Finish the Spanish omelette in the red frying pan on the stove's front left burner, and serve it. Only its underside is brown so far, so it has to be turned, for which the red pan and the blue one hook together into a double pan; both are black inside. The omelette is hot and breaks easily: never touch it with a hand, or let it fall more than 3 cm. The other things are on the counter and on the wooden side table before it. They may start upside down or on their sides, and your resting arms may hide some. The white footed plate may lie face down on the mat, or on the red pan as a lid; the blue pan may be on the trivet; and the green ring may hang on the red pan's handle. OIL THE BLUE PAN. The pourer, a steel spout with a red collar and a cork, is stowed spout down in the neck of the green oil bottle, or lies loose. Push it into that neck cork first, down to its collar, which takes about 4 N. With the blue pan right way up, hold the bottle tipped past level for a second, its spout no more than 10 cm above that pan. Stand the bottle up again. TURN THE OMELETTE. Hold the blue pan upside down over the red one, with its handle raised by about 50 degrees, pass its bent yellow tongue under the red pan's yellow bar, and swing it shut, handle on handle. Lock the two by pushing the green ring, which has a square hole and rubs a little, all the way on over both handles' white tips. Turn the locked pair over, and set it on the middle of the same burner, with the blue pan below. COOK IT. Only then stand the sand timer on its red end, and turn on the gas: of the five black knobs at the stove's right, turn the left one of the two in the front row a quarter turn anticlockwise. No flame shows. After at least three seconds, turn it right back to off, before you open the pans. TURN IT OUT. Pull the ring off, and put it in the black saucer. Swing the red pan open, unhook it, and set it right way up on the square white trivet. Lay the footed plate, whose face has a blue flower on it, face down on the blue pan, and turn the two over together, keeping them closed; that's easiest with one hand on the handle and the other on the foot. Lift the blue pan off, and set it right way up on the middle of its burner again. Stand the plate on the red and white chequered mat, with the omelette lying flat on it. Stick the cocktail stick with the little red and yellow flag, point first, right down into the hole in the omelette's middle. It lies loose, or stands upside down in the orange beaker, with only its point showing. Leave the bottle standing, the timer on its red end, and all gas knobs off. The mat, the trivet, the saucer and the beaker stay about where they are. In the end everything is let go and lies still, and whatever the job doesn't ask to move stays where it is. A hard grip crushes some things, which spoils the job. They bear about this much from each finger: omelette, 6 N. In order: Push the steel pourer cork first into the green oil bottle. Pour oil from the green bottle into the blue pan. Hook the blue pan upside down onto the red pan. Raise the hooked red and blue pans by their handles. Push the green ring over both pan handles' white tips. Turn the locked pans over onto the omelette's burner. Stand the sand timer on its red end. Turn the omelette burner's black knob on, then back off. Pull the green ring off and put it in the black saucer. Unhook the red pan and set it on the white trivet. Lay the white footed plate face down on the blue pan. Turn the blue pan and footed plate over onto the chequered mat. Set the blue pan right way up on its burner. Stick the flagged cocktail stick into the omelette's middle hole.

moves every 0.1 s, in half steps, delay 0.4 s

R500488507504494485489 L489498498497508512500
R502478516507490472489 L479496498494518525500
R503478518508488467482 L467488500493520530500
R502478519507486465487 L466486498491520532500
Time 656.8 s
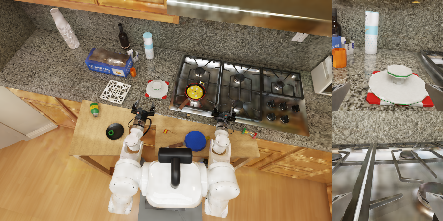C562 R589766400527521594596501472087e561770256 L462758407519508598598493482086e433768259

R502478519505486464481 L469486498492520533500
R502476519507486465487 L467486500494520532500
R503476520507486465482 L467490500493520530500
R507474520508488464487 L464492499491520532500
R507472520508488464481 L467492500491520532500
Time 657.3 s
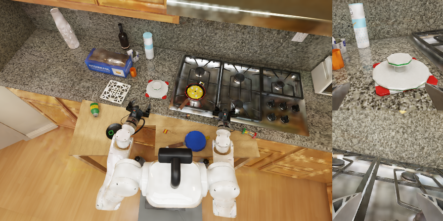C562 R590759405520506598595473482059e572768256 L456758406533524592592516463086e417762264

R504474519507488465487 L466492501491520532500
R506472521508486464492 L464492499491520532500
R506472521508486464500 L463492500491520532500
R509474518508488464500 L466492501491520532500
R506474518508488464500 L464490502493520530500
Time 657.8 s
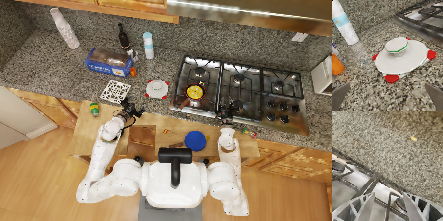C562 R590751410508495600583445490029e585763258 L449756404541542581574536444086e399748271

R506476518507488465500 L466490501493520530500
R505474516507488465500 L464492502491520532500
R504476515508486464500 L466492501491520532500
R502478513508486464500 L464494499491520532500
R503480510507488465500 L466496498491520532500
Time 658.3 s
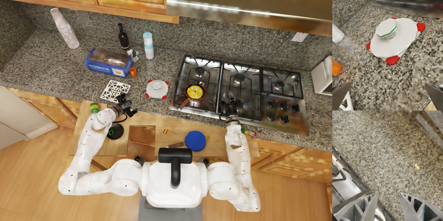C562 R590743415492487599561421495027e596757263 L441755403541560568549549428086e387728280

R499478508507488465500 L467494500491520532500
R498482507505486464500 L467496500491520532500
R496484505505486464500 L466496498491520532500
R494486502505488464500 L466500495490520533500
R490488497504488465500 L468498497491520532500
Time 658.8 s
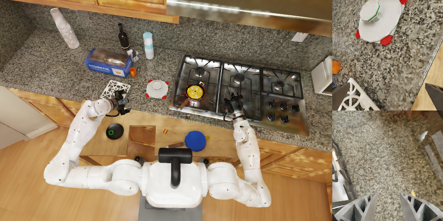C562 R589737418474486596532406495027e605749267 L434753403534576555518552417086e383704287

R488488494504486465500 L469496498493520530500
R487490492505486464500 L469496498491520532500
R484496489504486465500 L472494499492520533500
R481498484502486466500 L472494499494520532500
R477502480501486464500 L473496498494522532500
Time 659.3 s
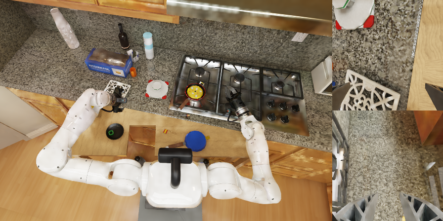C562 R586734417458494591500400493027e612741270 L426752402519588544486547413086e387682294

R470504477503484463500 L473496498494522532500
R466506471501484464500 L478496497496522531500
R465510466501486464500 L478496497497522532500
R459514461500486463500 L484500495498524531500
R455520456498484464500 L485502494500524530500
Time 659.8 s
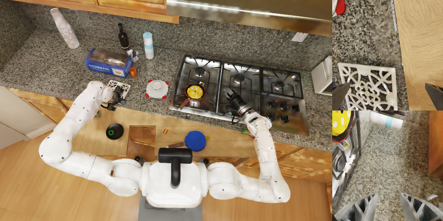C562 R580734413447508584468406488027e617732270 L418750401499593536457533416086e393671299

R451520454498484464500 L481506492502526529500
R454524455498486464500 L480508490505528526500
R452522456498484464500 L464516485504530522500
R453522457497482465500 L448522481503532520500
R460516467498484471500 L439526478501526514500
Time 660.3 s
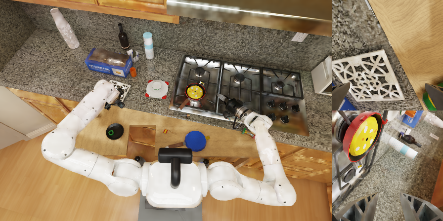C562 R570739403442528577441421484027e618727267 L413750401480590539432516428086e395668299

R466514475499486476500 L440526477499522508500
R470516477498488477500e510466507 L438524481499522506500
R482508486499492486500e510470503 L463516487500514503500
R484508489500492487500 L458516487500510503500
R480512487498490481500 L445518486500516503500
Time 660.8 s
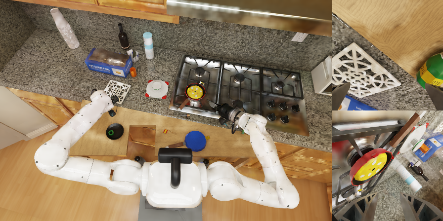C562 R560745394443546568423440476027e619724266 L399755397477585547414505449086e390674290

R474512482499486478500 L430526480498516504500
R483506488499490486500 L449516485498510504500
R478510487498488481500 L454518485498510501500
R468516484498482471500 L445518486500516503500
R463518480496476468500 L455514486498506504500
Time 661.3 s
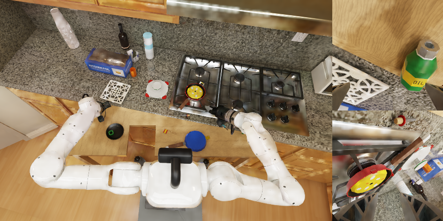C562 R555748390445556562417453469027e621716269 L386760394482584550407501464086e387679281

R467520482496476468500 L482504493
R469518488497478470500
R469518488497476470500
R468516491497476470500
R474518495497476470500
